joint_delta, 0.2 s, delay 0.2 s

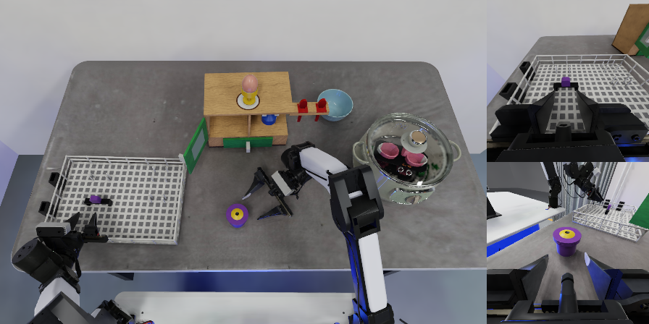R joints 20 136 94 -71 -66 -119, 305 -28 35, -48 80 -36, 85 52 4, 69. L joints 49 69 13 19 44 28, 264 426 71, 89 -1 -45, -2 -100 -1, 42. Camera -4 8 915, 46 -1 -89, 0 -100 1

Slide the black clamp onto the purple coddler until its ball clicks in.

R499500496484489500501 L500500500501499500501
